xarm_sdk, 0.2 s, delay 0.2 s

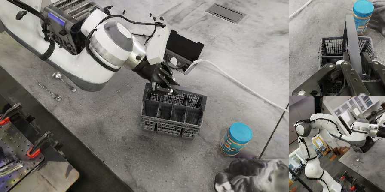R 564 -421 209, 34 -67 -66, -89 -45 0, 27. Camera 153 -614 750, 47 38 -80, 62 -78 0
arm.set_servo_cartesian([564.1, -421.3, 208.7, -179.6, -49.0, -63.8])
arm.set_gripper_position(257)

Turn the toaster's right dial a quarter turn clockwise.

arm.set_servo_cartesian([558.2, -409.6, 222.3, -179.9, -49.0, -63.6])
arm.set_gripper_position(576)
